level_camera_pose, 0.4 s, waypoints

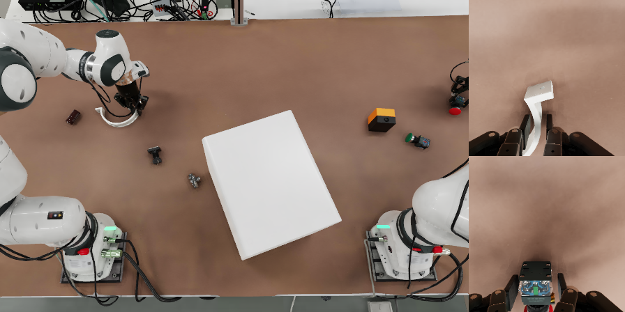R 906 1022 608, -18 93 -33, 88 0 -48, 51. L -424 1021 574, -4 97 -25, 99 0 -15, 24. Camera 1040, -2 94 35, 100 2 0
R726755402482593467588500452051 L394755394496597475599500485024

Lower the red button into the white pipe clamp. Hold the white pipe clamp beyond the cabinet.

R726754401482593467588500453000 L394754394496597475599501486000
